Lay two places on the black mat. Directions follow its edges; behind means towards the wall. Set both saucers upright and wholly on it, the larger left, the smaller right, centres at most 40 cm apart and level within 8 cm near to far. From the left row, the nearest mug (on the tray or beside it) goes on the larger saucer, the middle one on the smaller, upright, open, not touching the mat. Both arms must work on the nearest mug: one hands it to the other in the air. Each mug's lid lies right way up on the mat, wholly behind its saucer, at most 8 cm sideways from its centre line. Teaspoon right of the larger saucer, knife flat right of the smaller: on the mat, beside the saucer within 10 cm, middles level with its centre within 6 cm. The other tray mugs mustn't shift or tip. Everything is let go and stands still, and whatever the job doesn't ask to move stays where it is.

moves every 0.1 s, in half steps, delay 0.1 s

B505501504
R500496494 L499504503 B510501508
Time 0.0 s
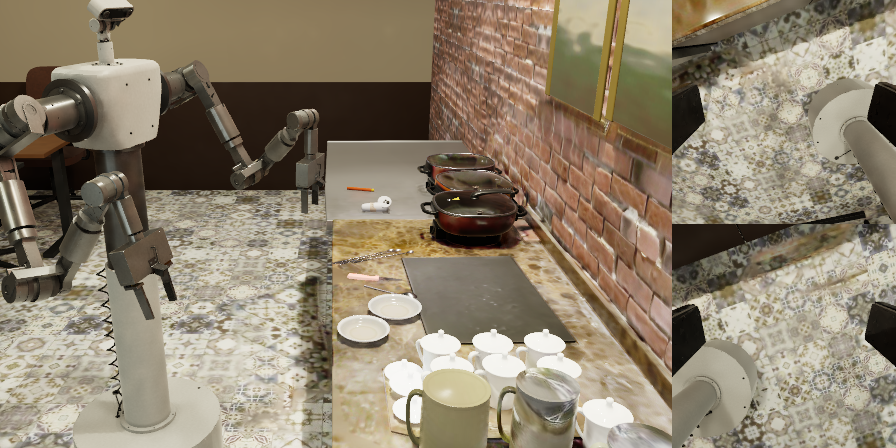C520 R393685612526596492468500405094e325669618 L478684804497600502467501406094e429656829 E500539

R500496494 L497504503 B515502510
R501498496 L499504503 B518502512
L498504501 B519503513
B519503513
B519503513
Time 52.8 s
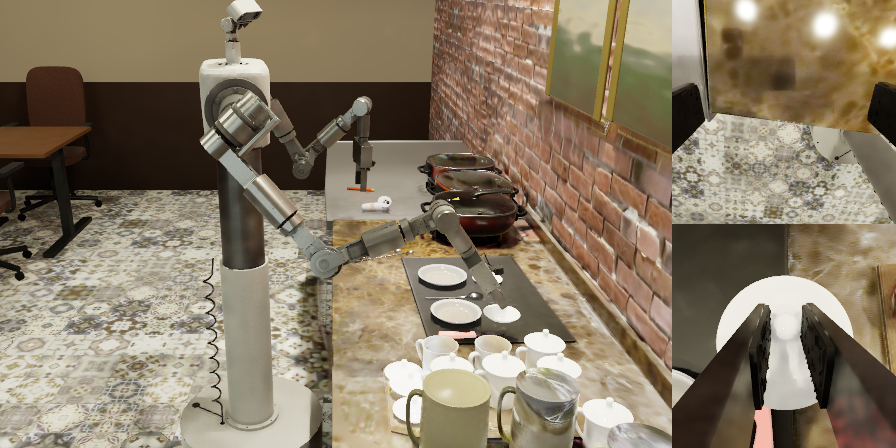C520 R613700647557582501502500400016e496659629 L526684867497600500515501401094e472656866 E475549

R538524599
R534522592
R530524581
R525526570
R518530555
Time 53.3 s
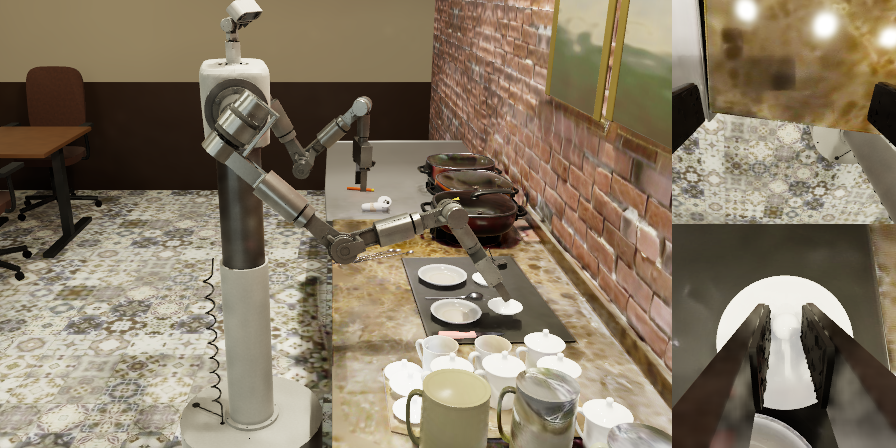C520 R622707670557582501502500400016e503657645 L526684867497600500515501401094e472656866 E475549

R514534542
R509536522
R504534505
R500524500
R500516500
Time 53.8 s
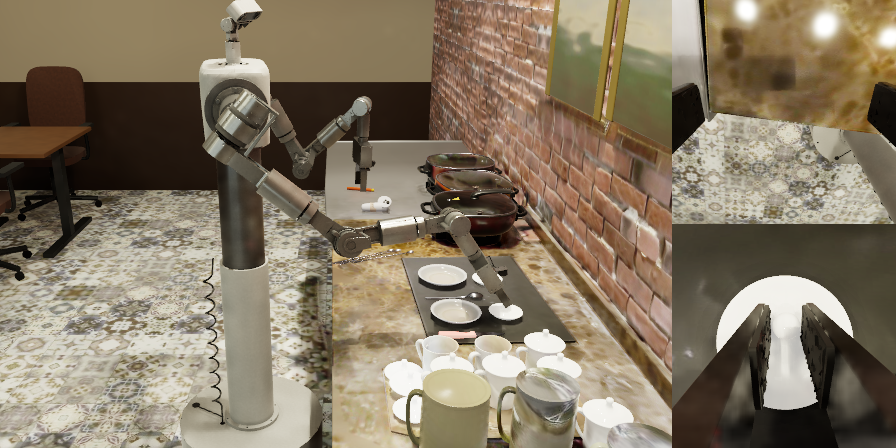C520 R625717679557582501503500400016e505655652 L526684867497600500515501401094e471656866 E475549

R501508502
hold
hold
hold
R500500500500500500520
R499498498500500500520
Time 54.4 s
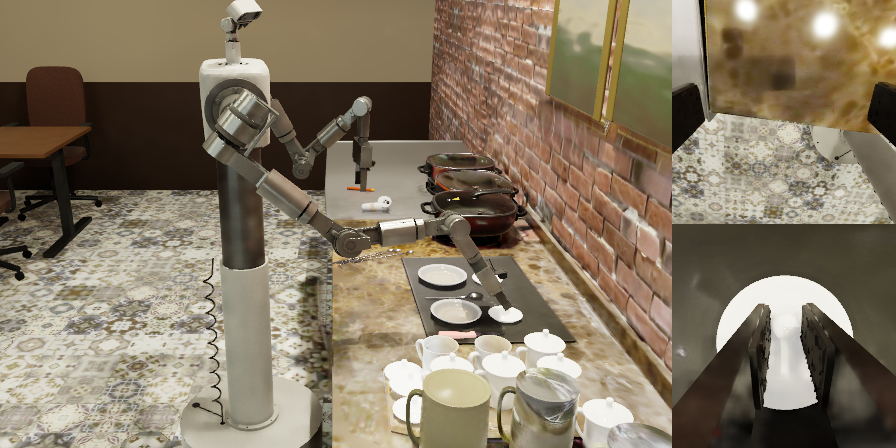C520 R625718679557582501503500400016e505655652 L526684867497600500515501401094e471656866 E475549

R500498500500500500510
hold
hold
hold
R496488499500500500492
R491478498500500500492
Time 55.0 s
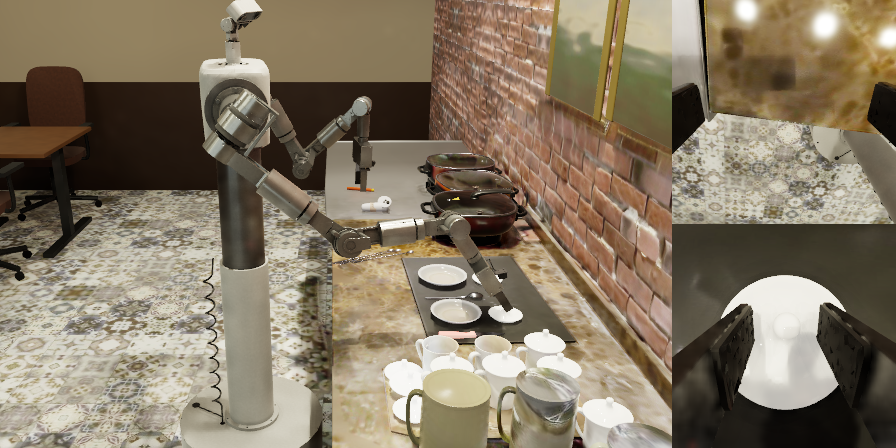C520 R625718679557582501503500400033e505656651 L526684867497600500515501401094e471656866 E475549

R483462486
R476450476
R463450444494488508500
R453452418488476516500
R452454399485470519500
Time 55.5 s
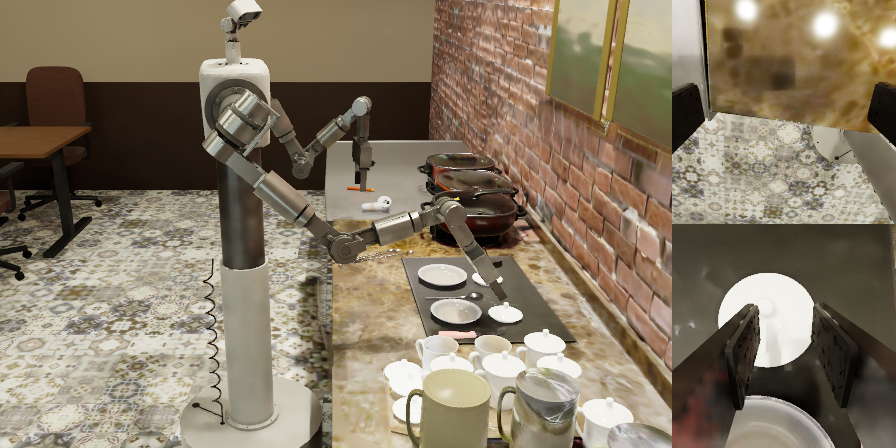C520 R618707672553585503511497401029e503656644 L526684868497600500515501401094e471656866 E475549

R450458394483466522500
R449464390483468522500
R449470390483468522500
R448482388484466523500
R447488384483466522500
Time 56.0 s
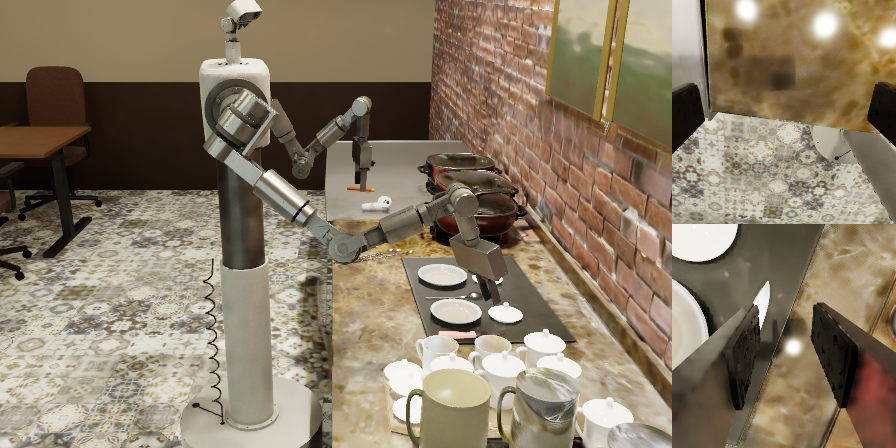C520 R604697643534594503544487411029e506650623 L526684868497600500515501401094e471656867 E475549

R446500387483468522500
R446508387483468522500
R451510396485470519500
R455510405487472518500
R468506432489480514500
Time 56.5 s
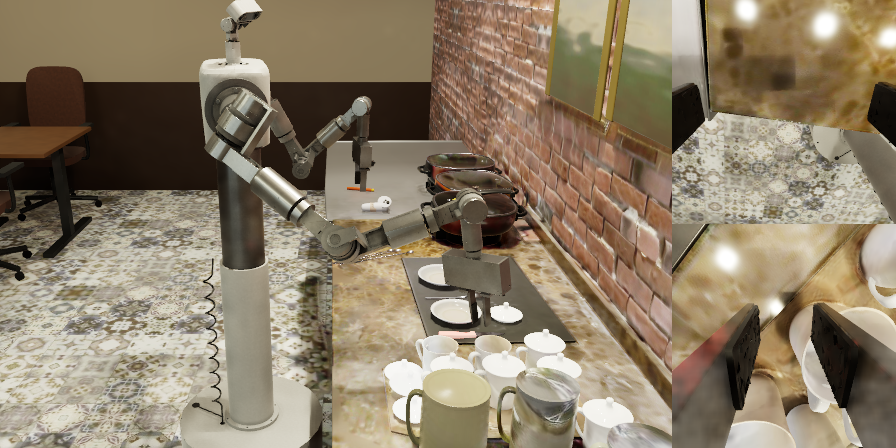C520 R591698616516599496570486430029e505643607 L526684868497600500515501401094e471656866 E475549

R481504456494490508500
R492502479497494505500
hold
hold
hold
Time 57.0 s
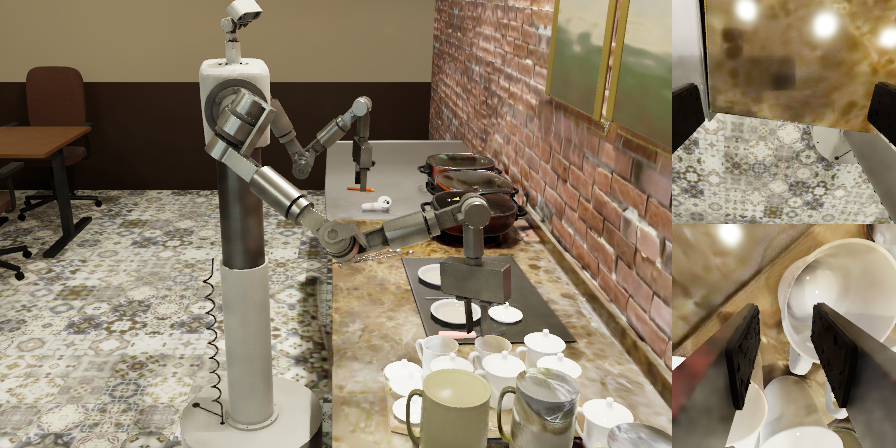C520 R586699605509599493578488438029e504640602 L526684867497600500515501401094e471656866 E475549

hold
R500508500
R502516499
R502518499
R502518499
R502518499
R502518499
R502520499
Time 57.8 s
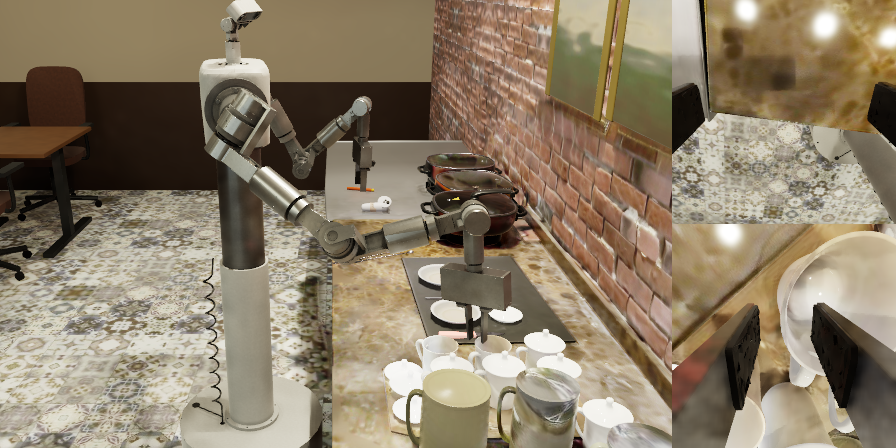C520 R586703605509599493578488438028e504641603 L526684867497600500515501401094e471656866 E475549

R502520499
R502518499
R504518499
R504518499
R502516499
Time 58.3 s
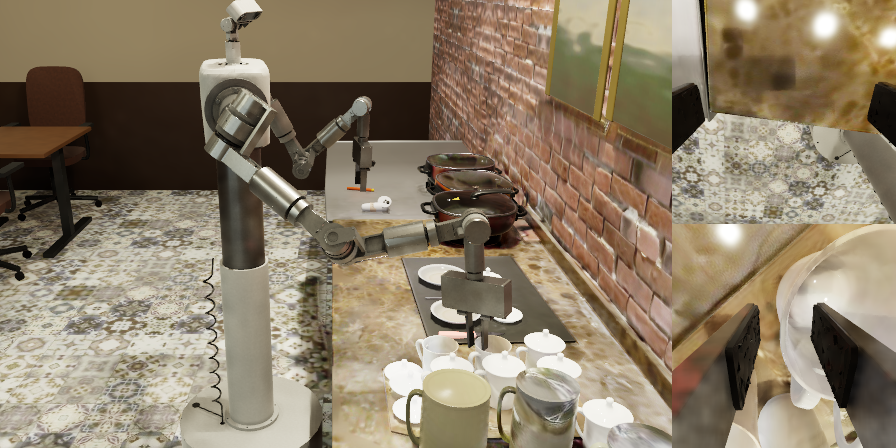C520 R587708604509599493578488438028e503642604 L526684867497600500515501401094e471656866 E475549

R500508500
hold
hold
hold
R500500500500500500471
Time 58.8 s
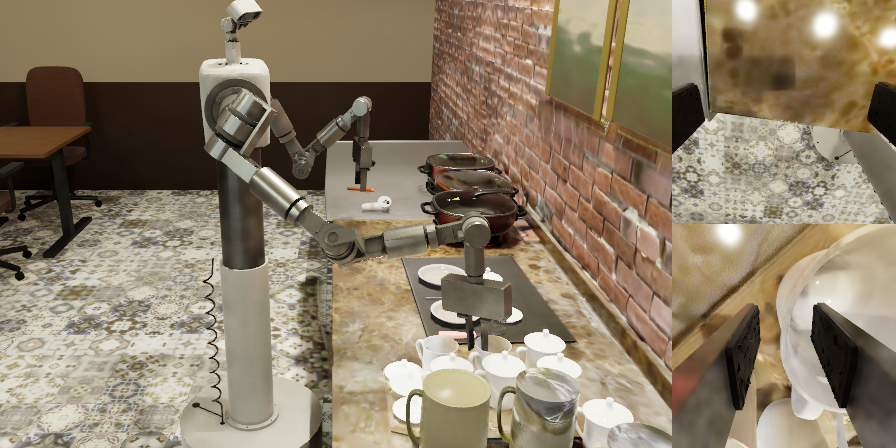C520 R587710604509599493578488438028e503643604 L526684867497600500515501401094e471656866 E475549

R500500500500500500471
R500500500500500500491
R500500500500500500493
R500500500500500500493
R500500500500500500493
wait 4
R500490500
R500480500
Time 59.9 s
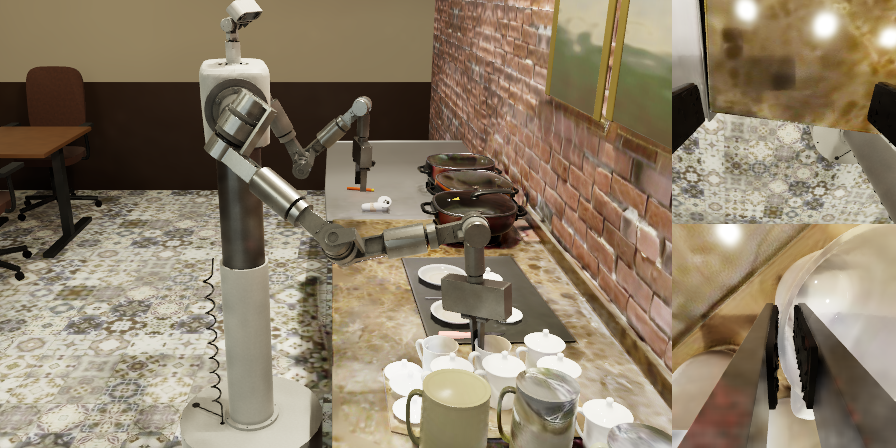C520 R587710604509599492578488438008e503643604 L526684867497600500515501401094e471656866 E475549

R498464509
R500452521
R495460554499490498493
R491470584499480498493
R488480608500470500493
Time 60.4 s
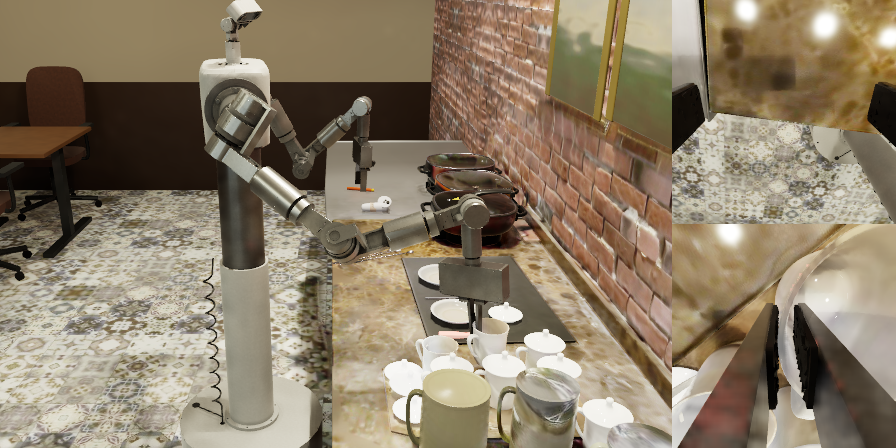C520 R586701612510599492581487443008e505642606 L526684867497600500515501401094e471656866 E475549

R488486620500464500493
R488488627500462500493
R486488627501462502493
R486488623500462500493
R488488620502464499493e515514564
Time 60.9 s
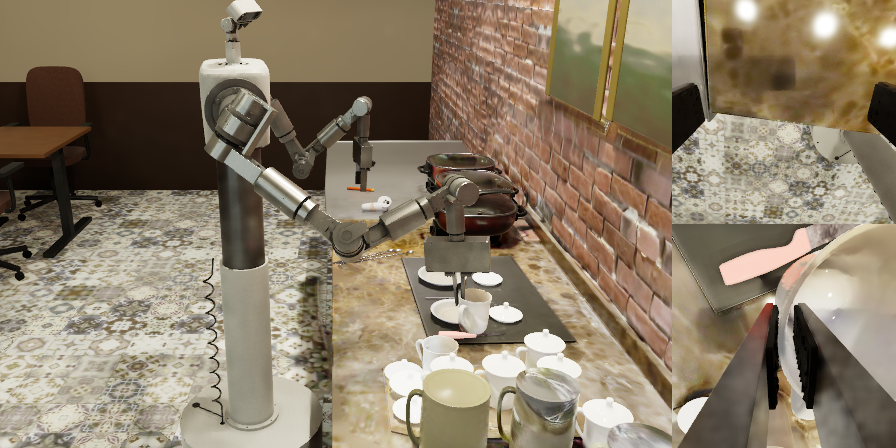C520 R582697645511599496596488473008e508646617 L526684867497600500515501401094e472656866 E475549

R489492610502466499493e515512564
R491496603500470500493
R491506590500478500493
R492516579500484500493
R494532552500490500493
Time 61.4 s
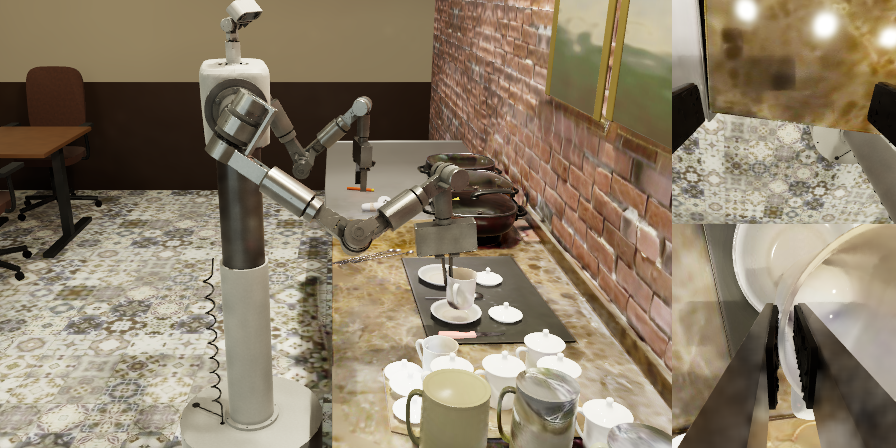C520 R579696672512599500599488500008e511648631 L526684867497600500515501401094e471656866 E475549

R497546526
R497546509
R499540502
R501528502
R499518502
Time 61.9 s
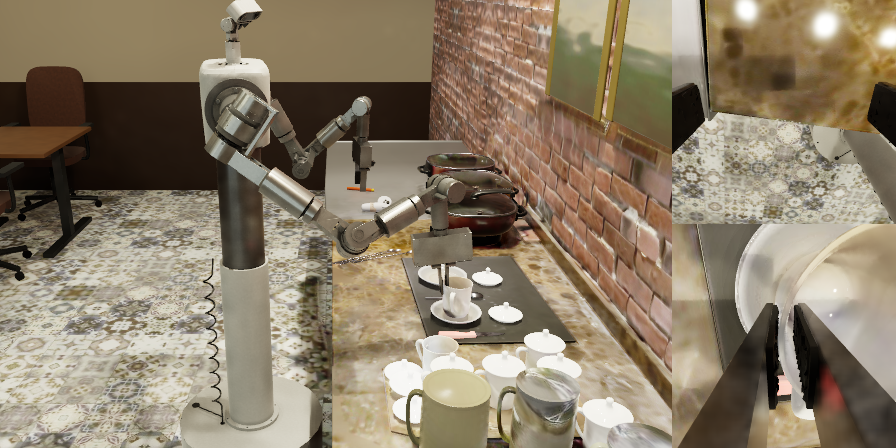C520 R578707678512599500599488503007e509651636 L526684868497600500515501401094e471656867 E475549

R500508500
hold
Re496504509
Re496504509
hold
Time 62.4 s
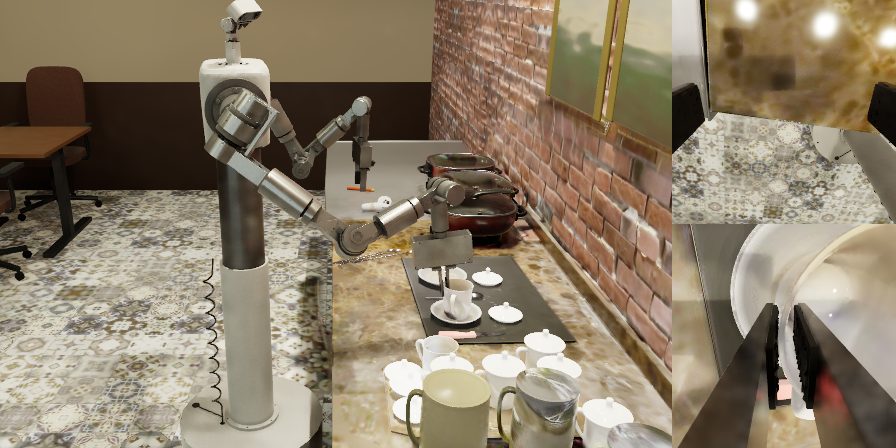C520 R579708678512599500599488504007e508652636 L526684868497600500515501401094e471656867 E475549

hold
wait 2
R500500500500500500521
R500498500500500500521
R500498500500500500509
hold
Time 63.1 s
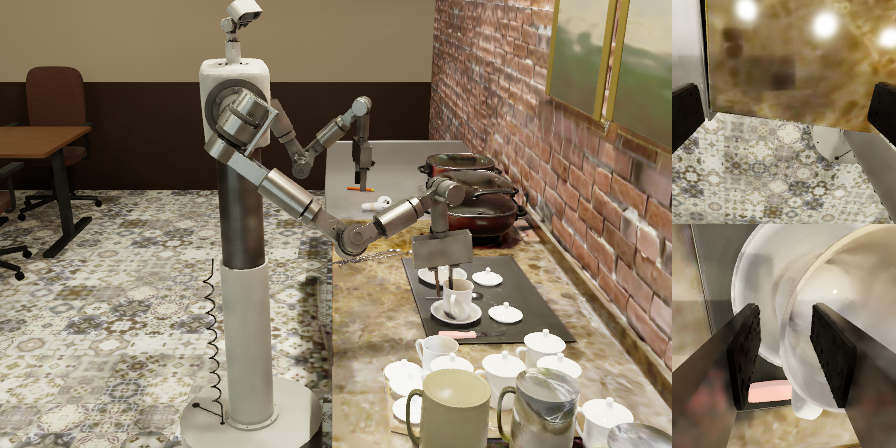C520 R579708678512599500599488503028e508652637 L526684868497600500515501401094e471656867 E475549

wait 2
R498488501
R498476501
R496458499
R494440500
R490434472500498500500
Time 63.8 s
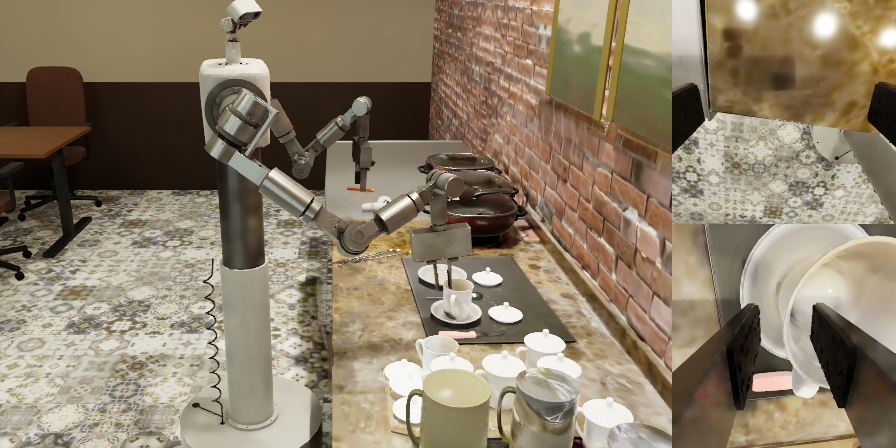C520 R577701678512599500599488504028e509651636 L526684868497600500515501401094e471656867 E475549

R488434443499494502500
R488464410496478507500
R489494391496464509500
R489510382495462510500
R490516380495462510500
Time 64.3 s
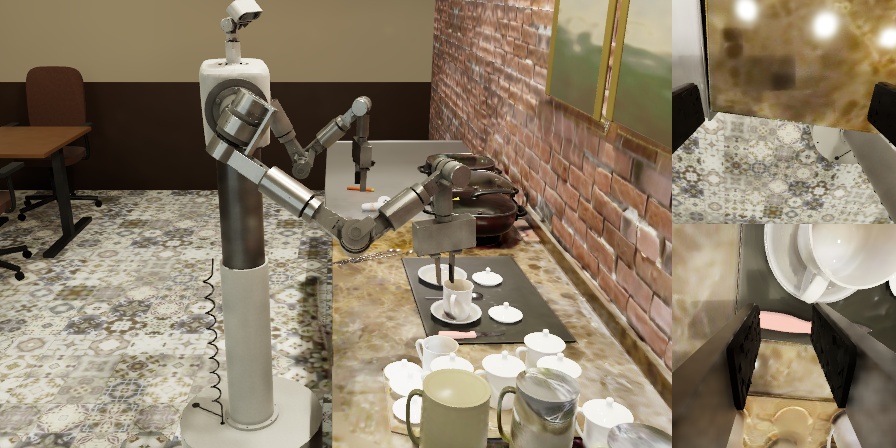C520 R575691658507600500597493525028e511645622 L526684868497600500515501401094e471656867 E475549

R490516380495462512500
R491516382493462512500e483484442
R491516384495462510500e483486449
R489516384495462510500
R489514393495466510500
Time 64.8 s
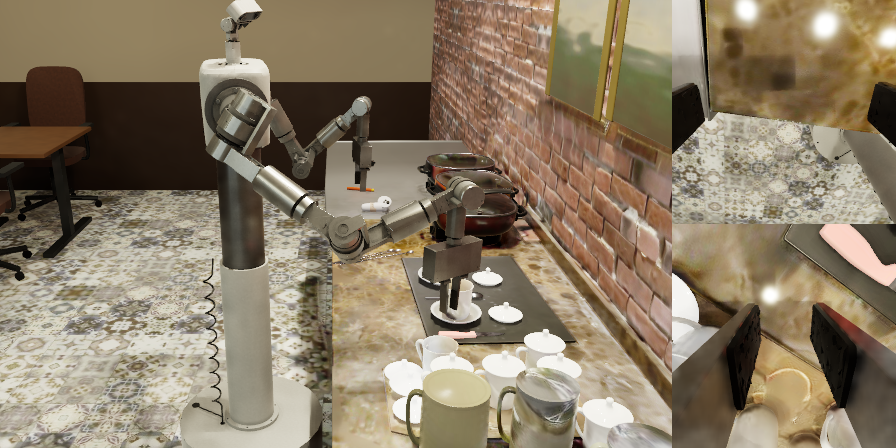C520 R572696626497600495579505561028e506641605 L526684868497600500515501401094e471656867 E475549

R491512405495470510500
R495510435496480507500
R498506459499488502500
R498502480500494500500
R499500496
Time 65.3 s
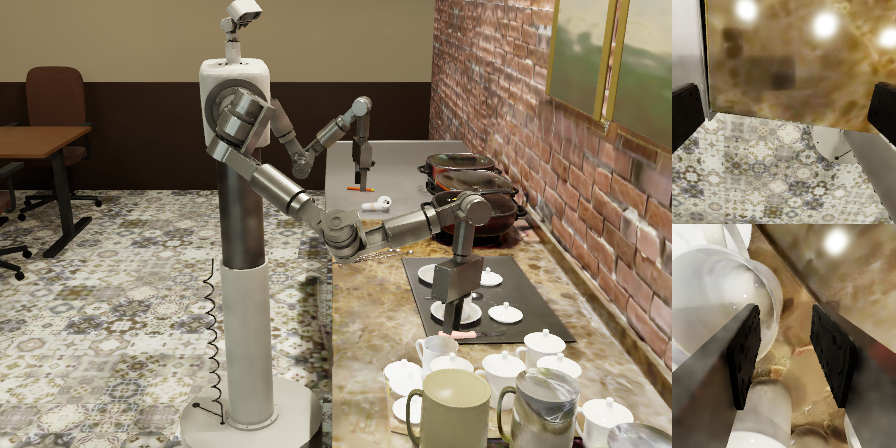C520 R570699608492599491564512576028e504637596 L526684868497600500515501401094e471656866 E475549

hold
hold
R498508499
R498516499
R498518499
R498518499
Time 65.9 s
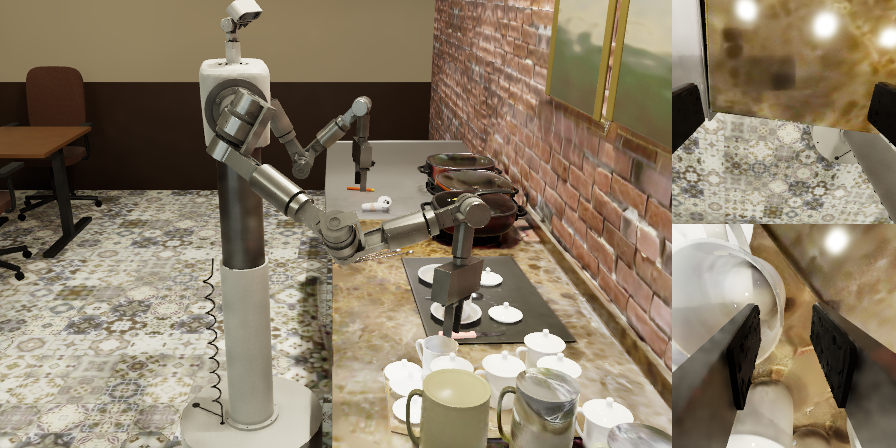C520 R570701607493599491564512576028e503637596 L526684868497600500515501401094e471656866 E475549

R498520499
R497520497
R498518499
R498518499e495514512
R497518497e495514512
